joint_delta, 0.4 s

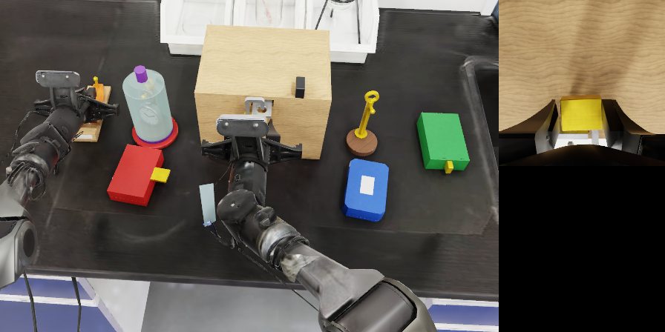R joints 42 140 -107 80 -41 -63, 571 12 138, 97 0 -23, 0 100 0, 39. L joints 7 154 -122 63 -7 -61, 705 373 49, 92 0 -40, 0 100 0, 0. Camera 17 -17 816, 56 4 -82, 7 -100 0

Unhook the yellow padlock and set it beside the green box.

R517477557471473548461
